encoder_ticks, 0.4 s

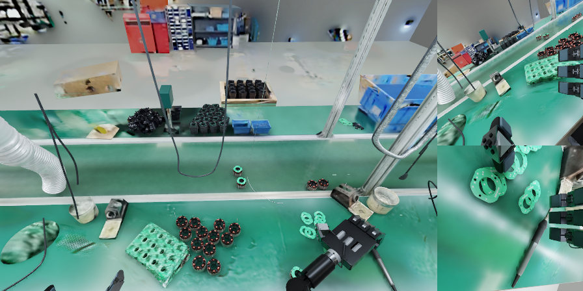R joints 97 -84 -108 -44 86 -98 -64, 395 -454 28, 6 -18 -98, 11 98 -18, 97, tips -113 -48 141, -146 -156 135, -122 -179 135, -95 -196 128. L joints -9 -65 -158 134 -116 -81 -17, 219 409 141, 89 29 -35, 30 -95 -3, 114, tips -111 41 144, -161 174 130, -136 197 130, -109 215 122. Torso joints 27. Base. Camera 41 2 816, 75 0 -66, 0 -100 0
3156,1088,817,1543,3026,936,1316,97,-113,-48,141,-146,-156,135,-122,-179,135,-95,-196,128,1947,1307,247,3577,725,1121,1859,114,-111,41,144,-161,174,130,-136,197,130,-109,215,122,27,0,0,2048

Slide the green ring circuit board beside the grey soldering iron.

3132,1083,813,1528,3023,923,1320,96,-115,-48,141,-146,-156,135,-122,-179,135,-95,-196,128,1947,1307,247,3577,725,1121,1859,114,-112,41,144,-161,174,130,-135,196,130,-109,215,122,27,0,0,2048
